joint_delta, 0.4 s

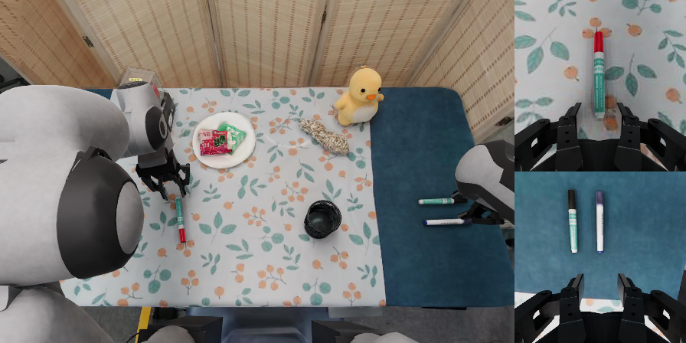R joints -35 -15 7 -152 3 137 11, 360 -445 187, 0 0 -100, -100 -6 0, 40. L joints -4 23 11 -126 -9 120 134, 418 287 50, -47 -11 -87, -24 97 0, 40. Camera 141 24 861, 40 2 -92, 3 -100 -1

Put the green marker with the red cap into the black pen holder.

R500500500500500500500501 L502514495478490543505500
